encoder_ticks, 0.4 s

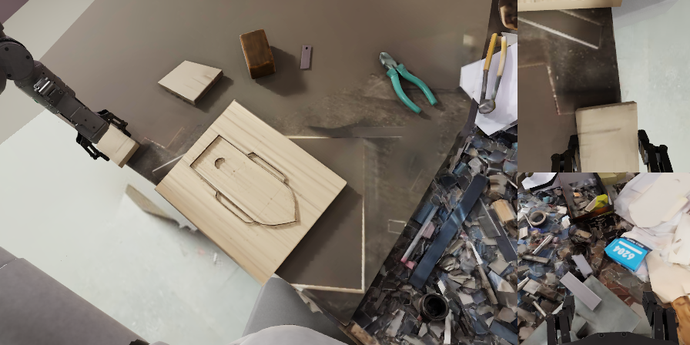R joints -46 61 64 -87 35 30 71, 360 -537 139, 71 40 -58, 48 -88 -2, 72. L joints 28 114 14 -66 -42 -48 -73, 293 551 22, -9 -33 -94, -96 26 0, 61. Camera 137 51 702, 28 24 -93, 38 -92 -13
1528,2744,2781,1054,2442,2394,2858,72,2361,3343,2202,1295,1569,1499,1213,61

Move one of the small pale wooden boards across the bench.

1528,2744,2781,1054,2442,2394,2858,72,2375,3346,2195,1300,1566,1496,1216,72
